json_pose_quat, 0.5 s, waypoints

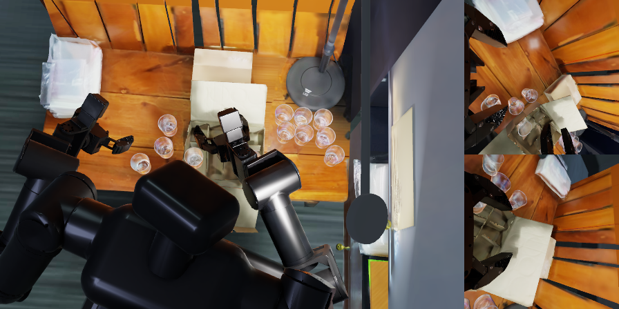R 385 104 119, 47 58 -67, 72 -69 -10, 65. L 271 327 161, 55 -16 -82, -28 -96 0, 82. Camera 14 -108 1620, 20 8 -98, 39 -92 0
{"right": {"position": [0.385, 0.104, 0.119], "rotation": [0.201, -0.848, -0.337, -0.355], "gripper": 0.065}, "left": {"position": [0.271, 0.327, 0.161], "rotation": [0.043, 0.945, -0.132, 0.297], "gripper": 0.082}}

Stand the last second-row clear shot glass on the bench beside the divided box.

{"right": {"position": [0.446, -0.119, 0.102], "rotation": [0.112, -0.901, -0.182, -0.377], "gripper": 0.064}}
